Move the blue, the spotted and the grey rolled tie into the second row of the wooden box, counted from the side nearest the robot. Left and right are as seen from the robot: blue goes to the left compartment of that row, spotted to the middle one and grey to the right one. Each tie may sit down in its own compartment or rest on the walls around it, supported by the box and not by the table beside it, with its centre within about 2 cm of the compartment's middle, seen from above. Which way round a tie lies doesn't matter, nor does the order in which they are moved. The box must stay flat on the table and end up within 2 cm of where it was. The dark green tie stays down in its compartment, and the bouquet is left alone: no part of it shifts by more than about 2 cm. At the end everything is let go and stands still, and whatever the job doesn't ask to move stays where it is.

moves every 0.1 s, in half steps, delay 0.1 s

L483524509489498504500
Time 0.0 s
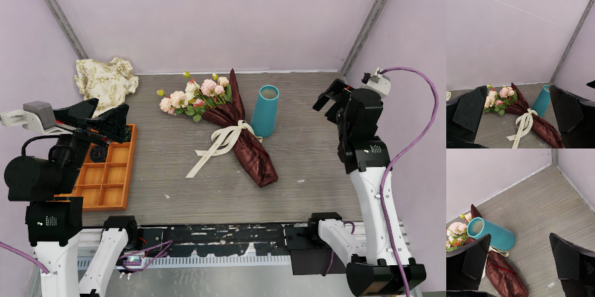C561 R579652379522528594590532470086 L439611349531467589588476460087

L467548517477498509500
L458564523469498510500
L468578523463510507500
L490588522458524506500
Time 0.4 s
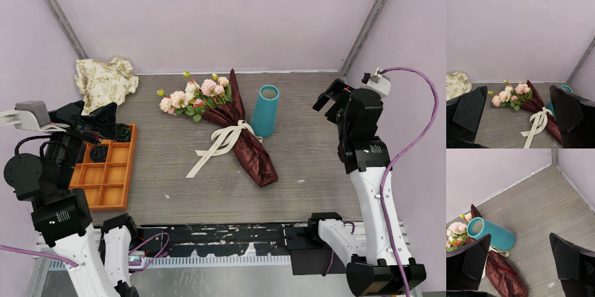C561 R579652379522528594590532470086 L429616351520474595594477474087

L492588520458524506500
L480590520458518506500
L473588520459514510500
L469576516464508513500
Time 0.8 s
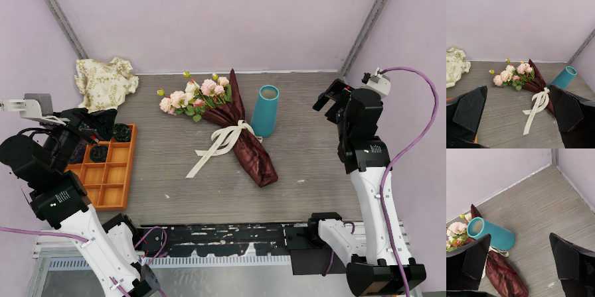C561 R579652379522528594590532470086 L425628356526495596592473474087

L466574515467506517500
L462576514467506517500
L462572512469504516500
L458574512467502517500
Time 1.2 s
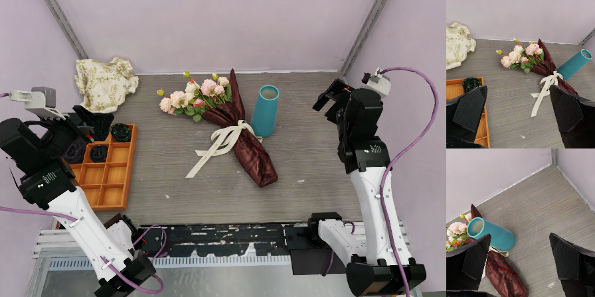C561 R579652379522528594590532470086 L418640360526514595594472478087

L458574512467502517500
L455568511469500518500
L452570514467498521480
L450570514465498521480
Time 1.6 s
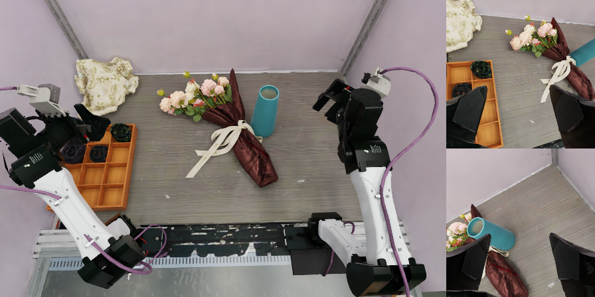C561 R579652379522528594590532470086 L411651364525532591595473483084

L454566513467498521484
L452564514467500521500
L450568514467500521500
L454558513471500520500
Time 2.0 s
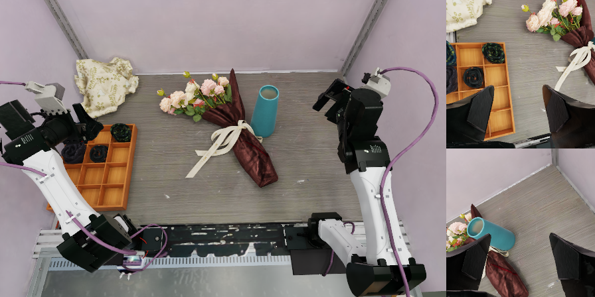C561 R579652379522528594590532470086 L402664367521551584596475490067

L452558516469500520500
L450560516467500521500
L450556516469500518500
L448562516469500518500
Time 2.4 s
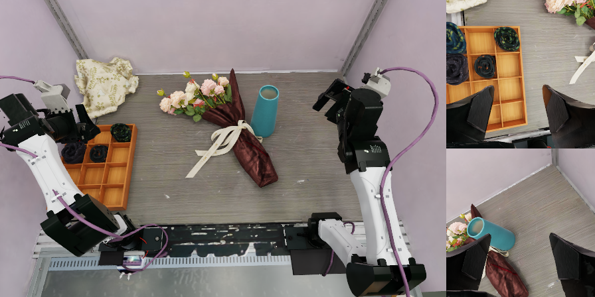C561 R579652379522528594590532470086 L395675371517566573598480495067

L450564514467500519500
L454558515469500518500
L454560515471500518500
L454562515471500518500
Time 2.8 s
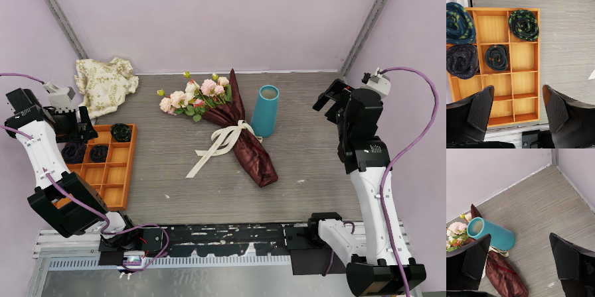C561 R579652379522528594590532470086 L388687373512579560599486499067

L454564513473500518500
L464542515481500516500
L466534515487500515500
L471524516493502514500
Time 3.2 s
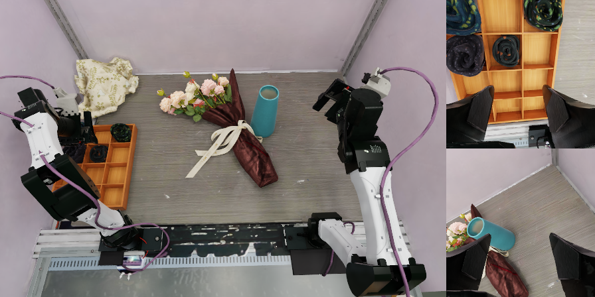C561 R579652379522528594590532470086 L383698374508588546599490502067

L471524520494502513500
L475524519494502511500
L479520518496502511500
L483514516498502509500
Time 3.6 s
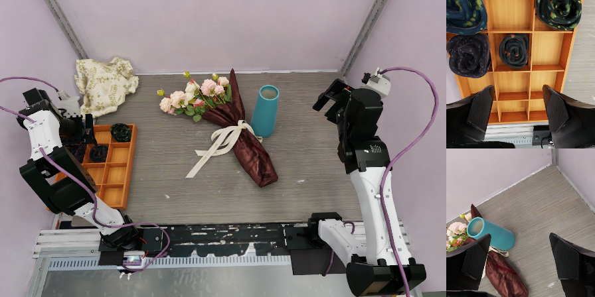C561 R579652379522528594590532470086 L379704374505591541600493503067

L485510515500502508500
L487510515499504506500
L487510515499504506500
L489510514497504507500
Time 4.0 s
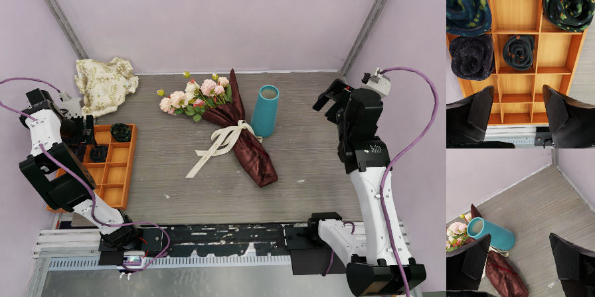C561 R579652379522528594590532470086 L378706375503592538600496504067

L491504514499504506500
L493498514501504506500
L494492513505504505500
L494488513505502505500
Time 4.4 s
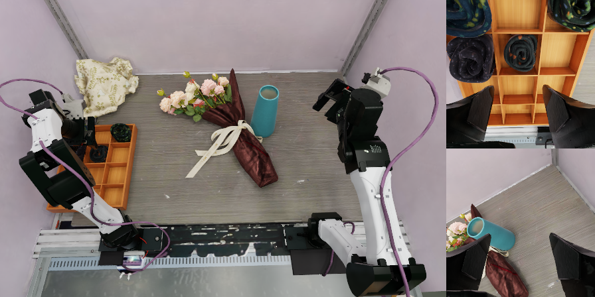C561 R579652379522528594590532470086 L377709375502594535600497504067

L494488513505502505500
L496488511505502503500
L496488513505504503500
L496488513505504503500
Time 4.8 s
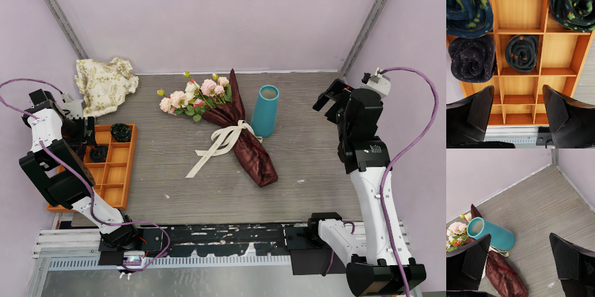C561 R579652379522528594590532470086 L377709375501594535600497504067

L496488513505504503500
L498490511505504503500
L498490511
L498492511
L498490511505504503500
L498492511
L498492511
L498492511
L498492511
L498492511
L500492508
L500492508
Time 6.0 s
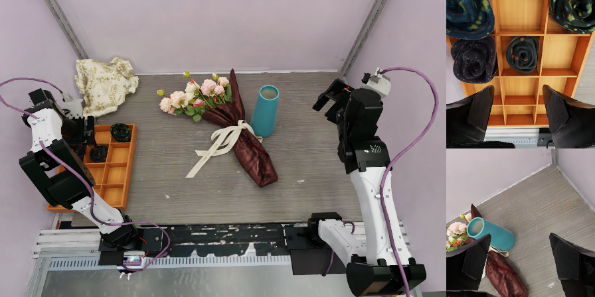C561 R579652379522528594590532470086 L376709376501593536600498503067

L499492506
L499492504
L499494504
L499494504
L498494502
L500496502
L500496502
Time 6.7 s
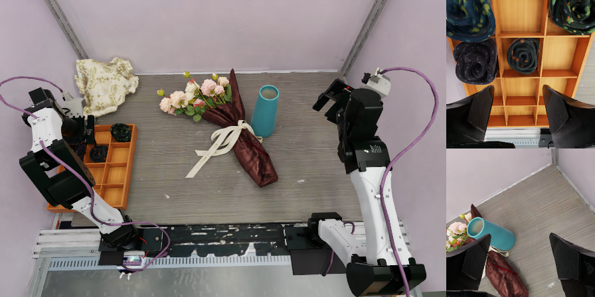C561 R579652379522528594590532470086 L376708377500593537600499502067

hold
L504524509
L507550515
L510574518
L513592512497500496500
L509574506
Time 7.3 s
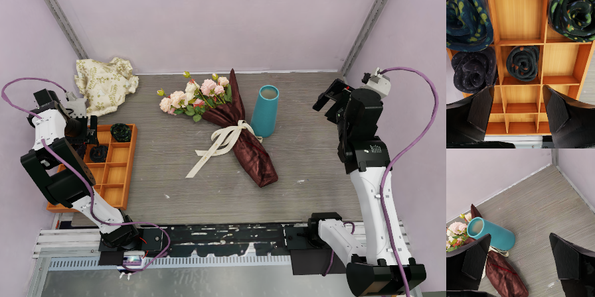C561 R579652379522528594590532470086 L377713379500592538600500500067

L503560506
L501548504
L502548500
L505550493
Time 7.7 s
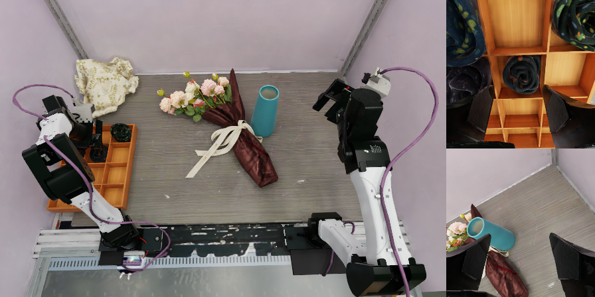C561 R579652379522528594590532470086 L377721381500592538600500499067

L507544493497496496500
L507540493
L507530493497496496500
L506532491497496496500
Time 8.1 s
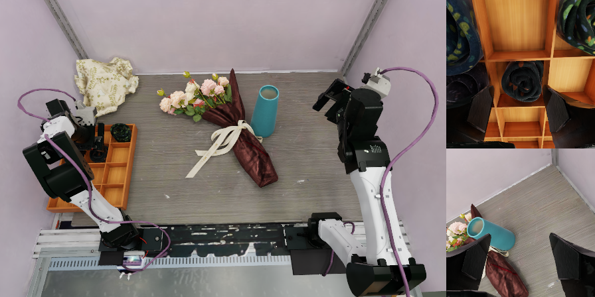C561 R579652379522528594590532470086 L377725381500592539600500499067

L508534488495496497500
L508538488495496495500
L507538486495496495500
L507536486495496495500
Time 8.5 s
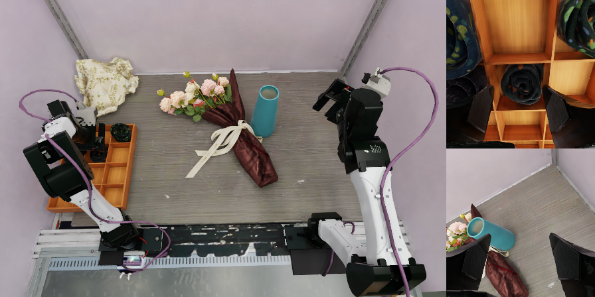C561 R579652379522528594590532470086 L377726382500592539600501499067

L507530484495496495500
L506522487495496497500
L506518487495496497500
L506518487495496497500
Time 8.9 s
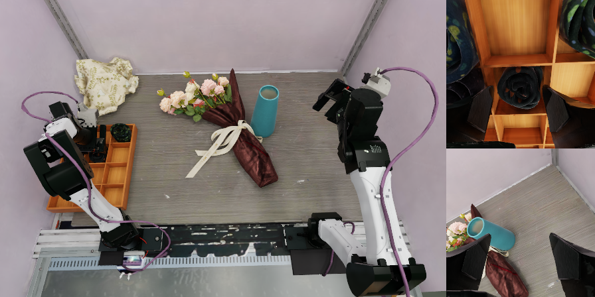C561 R579652379522528594590532470086 L377729382500592539600500499066

L506518487495496497500
L506518487495496497500
L506518487495496497500
L506518487495496497500
L506514487495496497500
L506512487495496495500
L505510485495496495500
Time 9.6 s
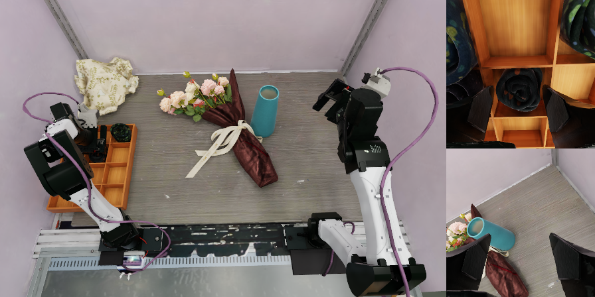C561 R579652379522528594590532470086 L377730382500592539600500499066

L506510487495496495500
L506508487495496495500
L507508486495496495500
L506508487495496495500
L506508487495496495500
L507508486495496495500
L507508486495498495500
L507508486495498497500
L507508486495498495500
L507508486495498495500
L506508487495496495500
L507508486495498495500
L507508486495498495500
L507508486495498495460
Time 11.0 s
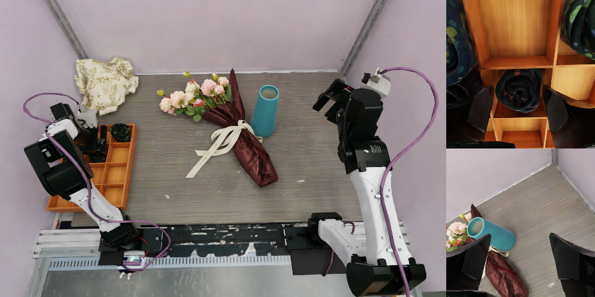C561 R579652379522528594590532470086 L377730382500592540600500499066

L507508486495498495460
L507508486495498495460
L507506486495498497460
L506506489495498497460
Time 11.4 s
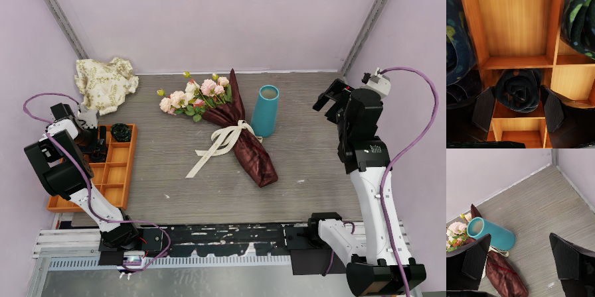C561 R579652379522528594590532470086 L377730381500592539600500499060

L506504489495498497460
L495486505502498502490
L486468521509498504490
L486438521509500506490
L486408521509500504490
L492390512509500506490
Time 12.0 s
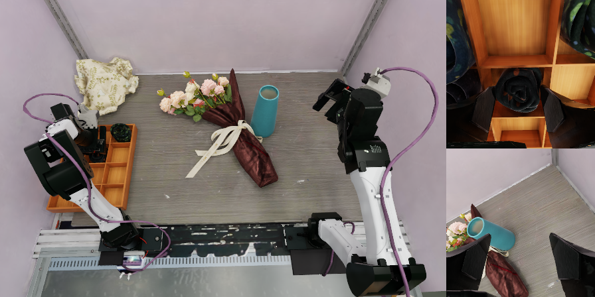C561 R579652379522528594590532470086 L378729381501592539600499500060

L500382500509500506490
L501404496509500506490
L500426498509500504490
L495450505509500504490
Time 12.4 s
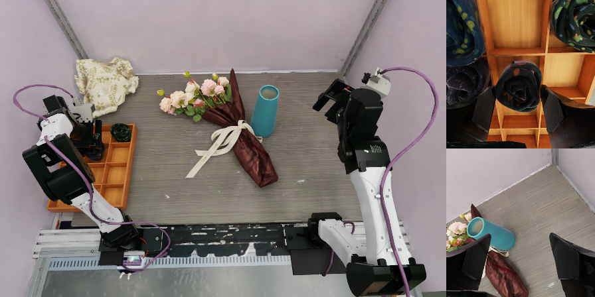C561 R579652379522528594590532470086 L378719381500592539600500500060

L495462507507500505490
L494462509509500504490
L492462512509500506490
L492462512509500506490
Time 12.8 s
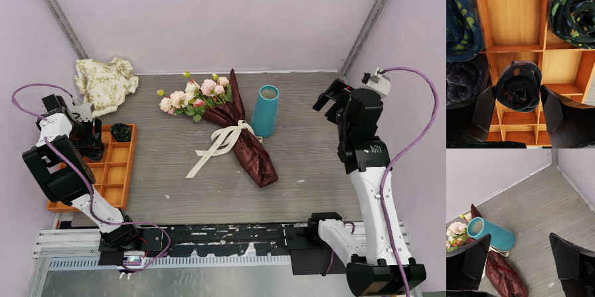C561 R579652379522528594590532470086 L378719380500592539600499500060

L492462512509500506490
L492462512509500506490
L492462512509500506490
L493462514509500506490
L491462514509500506490
L490466512509500506490
L493476507507500505490
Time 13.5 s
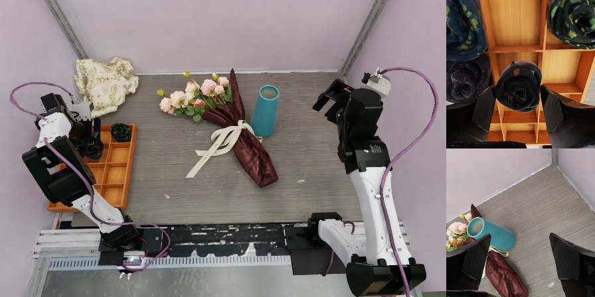C561 R579652379522528594590532470086 L378717381500592540600500500060

L495482505505500503490
L495482507
L495482507
L497482507
L495482507505500503490
L495482507505500503490
L495482507505500503490
L495482507505500503490
L493482507507500503490
L493482507507500503490
L496482509507500503490
L496484509505500503490
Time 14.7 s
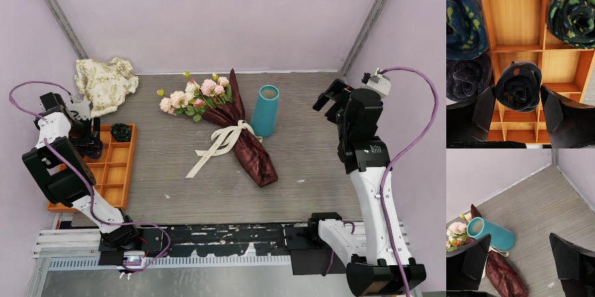C561 R579652379522528594590532470086 L378716381499592540600501500060

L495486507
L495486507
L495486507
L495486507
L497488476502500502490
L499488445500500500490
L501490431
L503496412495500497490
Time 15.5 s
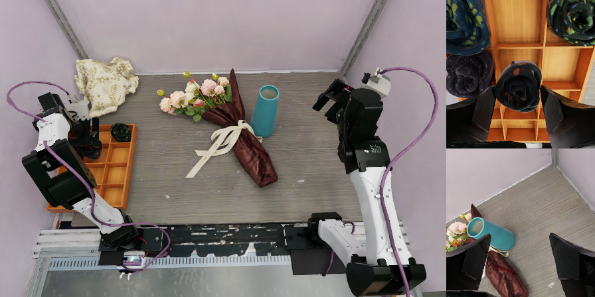C561 R579652379522528594590532470086 L377714378498591541600502502054

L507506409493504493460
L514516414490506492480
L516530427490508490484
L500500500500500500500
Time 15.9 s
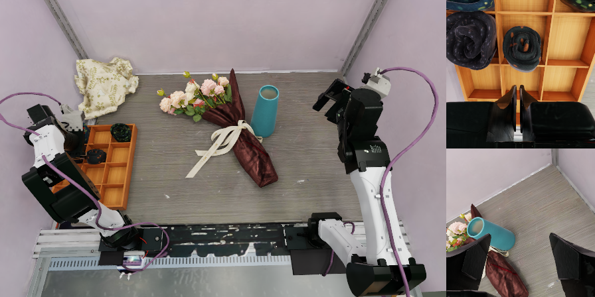C561 R579652379522528594590532470086 L376712366496592539600502505001

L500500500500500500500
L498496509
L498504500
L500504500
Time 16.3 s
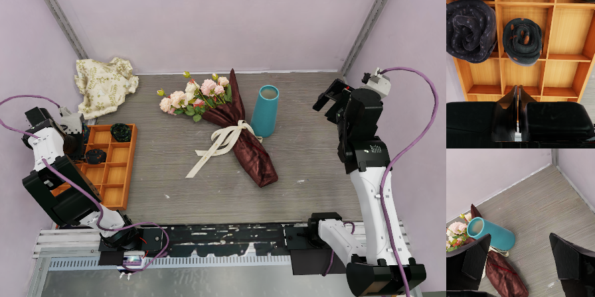C561 R579652379522528594590532470086 L376712364496592539600502505000

L500504500
L501502514483502497540
L503498526469502496540
L503496538456504494540
L509506535446504492531
L513512506453500491528
